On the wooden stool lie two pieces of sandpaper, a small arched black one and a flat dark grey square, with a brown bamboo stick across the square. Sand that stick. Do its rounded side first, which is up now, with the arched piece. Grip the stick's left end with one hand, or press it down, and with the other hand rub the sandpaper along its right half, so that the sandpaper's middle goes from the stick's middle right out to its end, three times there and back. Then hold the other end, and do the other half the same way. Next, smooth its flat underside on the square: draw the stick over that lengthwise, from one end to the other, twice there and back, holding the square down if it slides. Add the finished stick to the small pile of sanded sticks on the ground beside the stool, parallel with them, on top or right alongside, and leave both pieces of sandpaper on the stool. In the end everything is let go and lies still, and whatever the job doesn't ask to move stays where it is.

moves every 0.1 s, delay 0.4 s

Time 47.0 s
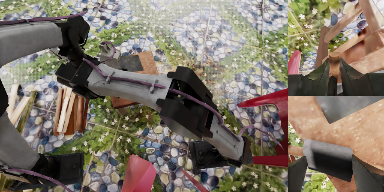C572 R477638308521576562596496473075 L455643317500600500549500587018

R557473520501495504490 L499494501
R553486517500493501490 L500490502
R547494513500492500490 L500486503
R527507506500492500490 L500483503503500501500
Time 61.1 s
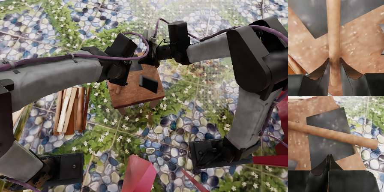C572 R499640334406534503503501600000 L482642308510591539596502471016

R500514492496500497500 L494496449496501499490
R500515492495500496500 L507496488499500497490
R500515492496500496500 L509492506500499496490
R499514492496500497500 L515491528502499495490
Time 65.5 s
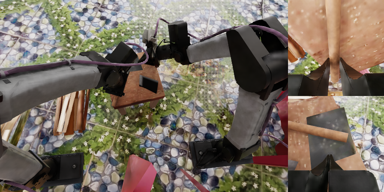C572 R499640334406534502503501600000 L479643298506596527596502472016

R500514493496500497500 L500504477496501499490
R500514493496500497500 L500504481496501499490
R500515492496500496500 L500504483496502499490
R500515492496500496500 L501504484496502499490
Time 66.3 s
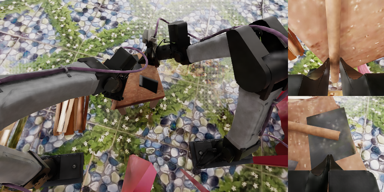C572 R499640334406534502503501600000 L478643295505596527596503472016

R500515492496500496500 L501500498
R500514493496500497500 L501500498
R500514493496500497500 L501500498
R500515492496500496500 L501500498
R500515492496500496500 L501500498
R500515492496500497500 L501500498
R500514493496500497500 L501500498
R500515492495500496500 L501500498
R500515492496500496500 L501500498
R500514493496500497500 L501500498
R500515493496500497500 L492477497
R500515492496500496500 L483455496
R504499492495500496500 L459453494501498497490
R508481493496500496500 L442457502507495492490
R519469495497503496500 L418474494507493493490
R526458501501505497500 L405492483503494496490
R539451509506509498500 L403499480502496496490
R546446512509511497500 L404500482504498496490
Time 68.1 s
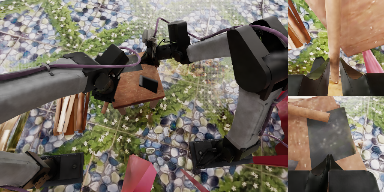C572 R501640332408539500504507600000 L460633290500597523598505479016

R552449511509513496500 L412505485505500496490
R553454510509513495500 L419512488506502497490
R553457509509513494500 L438529491505506497490
R553458508508513494500 L454544494504508498490
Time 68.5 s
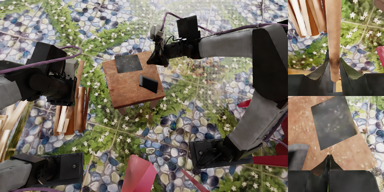C572 R513633332411545508515511598000 L428635283498598520600503495016

R534466506508507496500 L478566494502510497490
R515474504508502499500 L493578495502508497490
R500481501507498500500 L503582495501507497490
R496482499505498501500 L507581493500504496490
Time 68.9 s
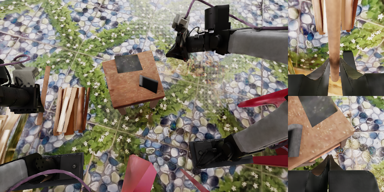C572 R534622335419552526534507594000 L401647280497597523600503501016

R496482499505498502500 L506569495500502496490
R495481498505498502500 L505559497500501497490
R495481498505498502500 L503532502502501498490
R495481498505498502500 L499511510504501499490
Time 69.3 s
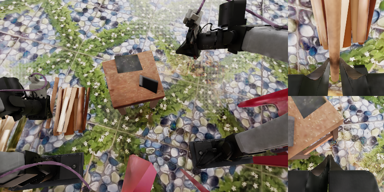C572 R537621336420553529536504593000 L400677278499597524600502496016

R495481498505497502500 L495497518506501500490
R495481498505497502500 L494496519507501500490
R495481498505497502500 L495496518506501500490
R495481498505498502500 L496496516506501500490
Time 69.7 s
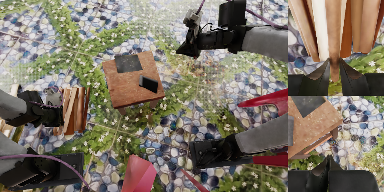C572 R537621336421553529537504593000 L402689274501598519600500496016

R495481498504498502500 L496496516506501500490
R495481498504498503500 L496496516506501500490
R495481498505498503500 L496496516506501499490
R495481498504497503500 L496496515506501499490
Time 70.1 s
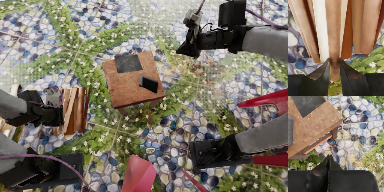C572 R537622336421554529537503593000 L402689274501598519600500495016

R495481498504497503500 L496496516506501500490
R495480498505498503500 L496496516506501500490
R494480499505498503500 L496496516506501500490
R494480498505498503500 L496496515506501500490
R495480498505498503500 L496496515506501500490
R495480498505497503500 L497496515506501500490
R495480498505497503500 L497496515505500500490
R494480499505498503500 L497496515505500499490
R494480499505498503500 L497496515505500499490
R495480498505498503500 L497496515505500499490
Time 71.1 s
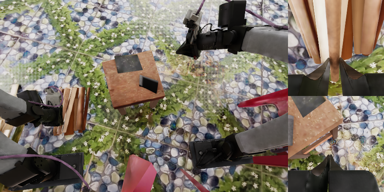C572 R537622336421554529537504593000 L401689275501598520600500495016

R495480498505497503500 L497496514505500499490
R495480498505497503500 L497496514505500499490
R494480499505498503500 L497496512505500500490
R494480499505498503500 L498496511504500500490
R495480498505498503500 L498496510504500500490
R495480499505497503500 L497497513505500500490
R494480499505497503500 L496499516506500500490
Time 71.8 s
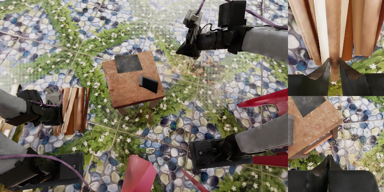C572 R537622336421554529537504593000 L401689276501598521600500495016

R494480499505498503500 L496500517507500500490
R494480499505498503500 L496501518507500500490
R495480499505498503500 L497502516506500499490
R495480499505497503500 L497502516506500499490
R494480499505497503500 L497503515506500499490
R494480499505498503500 L498505513505500499490
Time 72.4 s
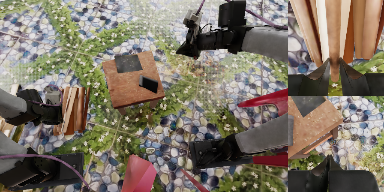C572 R537622336421554529537504593000 L401690278501597524600501495016

R494480499505498503500 L498504511504500499490
R495480499505498503500 L498504510504500499490
R495480499505497503500 L497505511504500500490
R494480499505497503500 L497505510504500500490
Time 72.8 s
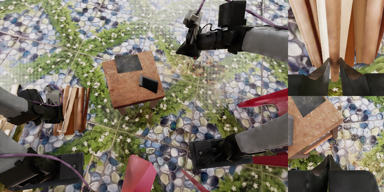C572 R537622336421554529537504593000 L400692279501597526600500494016

R494480499505498503500 L497505509504500500490
R495480499505498503500 L497505510504500500490
R495480499505498503500 L497505510504500500490
R495480499505497503500 L497506510504500500490
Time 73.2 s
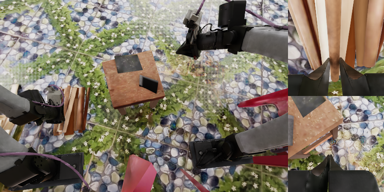C572 R537622336421554529537504593000 L400694279501597525600500494016

R494480499505497503500 L498506509503500500490
R494480499505498503500 L500500500500500500490
R494480499505498503500
R495480499505498503500 L500499500
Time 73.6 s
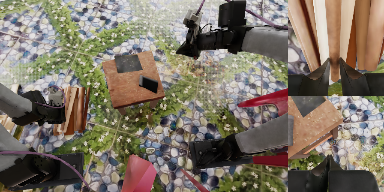C572 R537622336421554529537504593000 L400696279501597526600500494016

R494480499505497503500 L500498500
R494480499505497503500 L500497501
R494480499505498503500 L500496500
R495480499505498503500 L500495501
R495480499505498503500 L500494502
R494480499505497503500 L499493503
R494480499505497503500 L499492504
R495480499505498503500 L499493505
R494480499505498503500 L497492508503500502490
R494480499505498503500 L496492509503500502490
R495480499505497503500 L496492509503500502490
R495480499505497503500 L492492520507500502518
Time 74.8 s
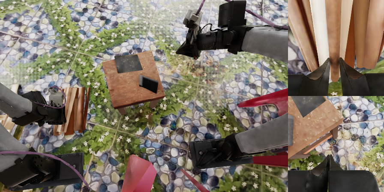C572 R537622336421554529537504593000 L401696278502597524600499494016

R494480499505497503500 L488491531511500503518
R494480499505498503500 L490491528510500503515
R494480499505498503500 L485492528509500505500
R495480499505498503500 L485475527509500506500
R495480499505498503500 L485459527509500506500
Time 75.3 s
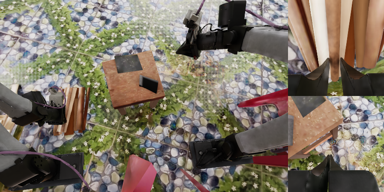C572 R537622336421554529537504593000 L403696278505597524600496495031

R494480499505497503500 L486444524509500506505
R494480499505497503500 L490441517507501504505
R495480499505498503500 L495444509505501503505
R495480499505498503500 L495446508505501503500
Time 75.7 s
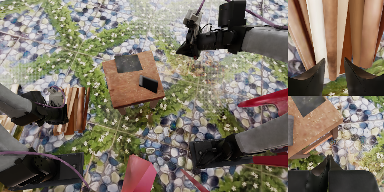C572 R537622336421554529537504593000 L400690282503596528600499495034

R494480499505498503500 L494462511506500504500
R495480499505497503500 L495479510506500503500
R495480499505497503500 L497492504503500502500
R494480499505498503500 L498494502
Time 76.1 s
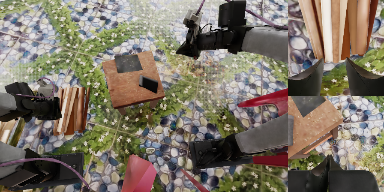C572 R537622336421554529537504593000 L400673283502596529600499495039

R494480499505498503500 L498494502
R495480499505498503500 L498494502
R494480499505497503500 L498494502
R495480499505497503500 L498494503
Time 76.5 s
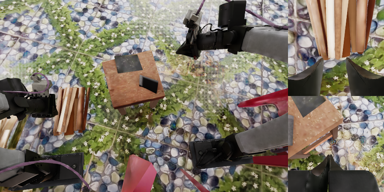C572 R537622336421554529537504593000 L400671284501595531600500495039

R494480499505498503500 L498495503
R494480499505498503500 L499497501
R494480499505498503500
R495480499505497503500
R495480498505497503500
R494480499505498503500
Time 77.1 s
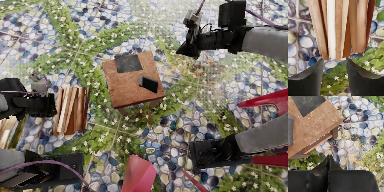C572 R537622336421554529536504593000 L399670284500595532600501495039

R494480499505498503500
R495480498505498503500
R495480499505498503500
R495480499505497503500
R495480499505497503500
R494480499505498503500
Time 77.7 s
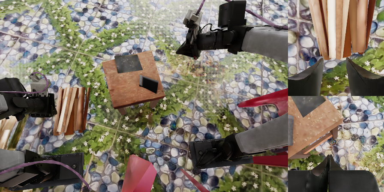C572 R537622336421554529536504593000 L399669284500595532600502495039

R494480499505498503500
R495480499505498503500
R495480499505498503500
R494480499505497503500
